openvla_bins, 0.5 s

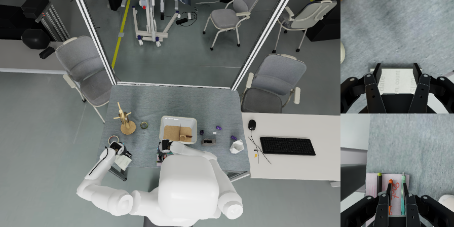R -76 293 1238, -23 46 86, -8 -89 46, 24. L -321 287 1256, 5 37 93, 84 48 -24, 61. Camera 1291, 2 -48 -88

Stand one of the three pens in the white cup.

116 129 127 123 124 130 72 128 128 128 128 128 128 171
